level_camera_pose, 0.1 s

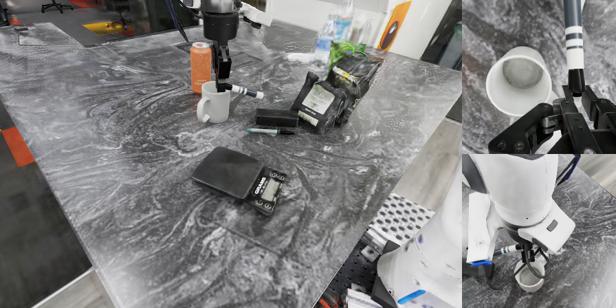R -8 288 603, 5 100 -6, 21 -7 -97, 17. Camera 420, 4 65 76, 100 -6 0
R498572401505600494521493403017

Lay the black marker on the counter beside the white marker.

R509585391523597500508498400000
